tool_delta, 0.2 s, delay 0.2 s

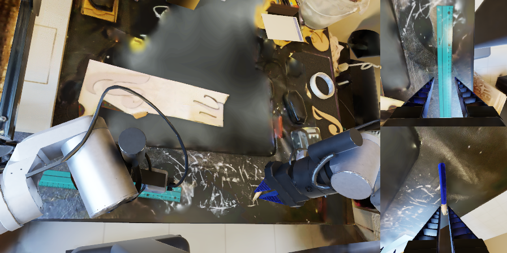R 453 674 46, -7 99 -8, 69 -1 -72, 19. L 73 674 57, 24 97 -2, -9 0 -100, 55. Camera 692, 34 90 28, 94 -35 0

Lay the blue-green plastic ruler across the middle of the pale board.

R500500501501500500481 L499502508500500501468
